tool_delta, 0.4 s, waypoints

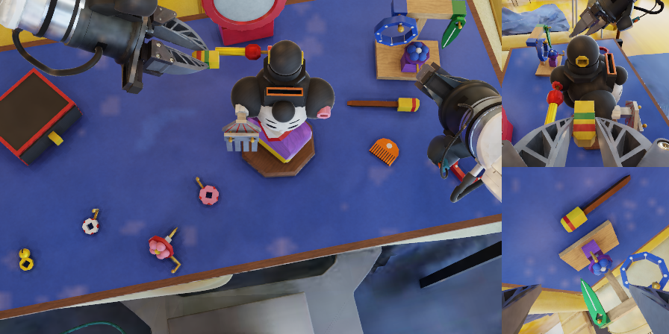R 293 700 378, 0 72 70, -81 -41 42, 76. L -67 597 366, 82 57 0, 1 -1 -100, 17. Camera 1036, 0 94 34, 100 0 0

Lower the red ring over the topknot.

R512441497529542523501 L500500500500500500483
